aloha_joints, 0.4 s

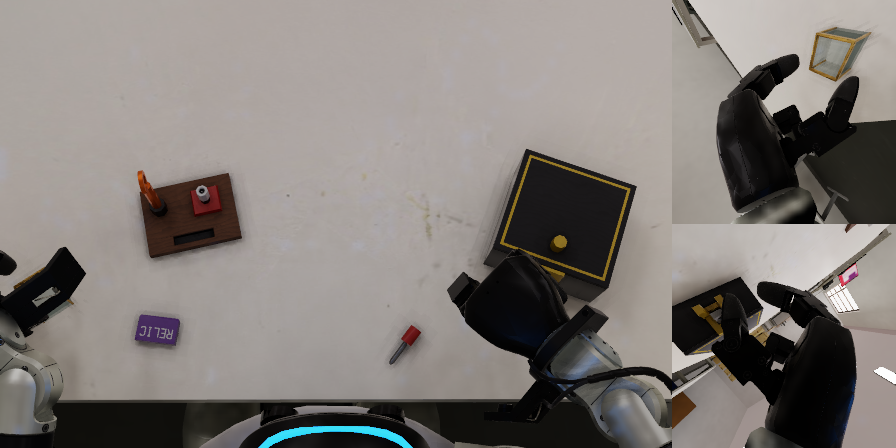R joints 40 -69 -11 -40 -58 -17 0, 197 -187 67, 38 -20 -90, 50 87 2, 23, tips 5 70 130, 3 102 127, -40 44 61. L joints 20 45 14 -28 42 50 -35, 223 333 58, 15 -20 -97, -82 -57 -1, 57, tips -6 -52 133, -7 -119 135, -41 -42 56. Camera 0 -15 874, 34 0 -94, -2 -100 -1
[0.351, 0.791, 0.243, -0.489, 0.728, 0.873, -0.612, 0.61, -0.006, -0.052, 0.133, -0.007, -0.119, 0.135, -0.041, -0.042, 0.056, 0.701, -1.212, -0.188, -0.693, -1.004, -0.288, -0.005, 0.25, 0.005, 0.070, 0.130, 0.003, 0.102, 0.127, -0.040, 0.044, 0.061]

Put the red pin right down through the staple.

[0.351, 0.791, 0.243, -0.489, 0.728, 0.873, -0.612, 0.57, -0.006, -0.052, 0.133, -0.007, -0.120, 0.135, -0.041, -0.042, 0.056, 0.413, -1.242, 0.044, -0.666, -0.609, -0.221, 0.278, 0.26, 0.005, 0.069, 0.130, 0.003, 0.103, 0.127, -0.040, 0.044, 0.061]
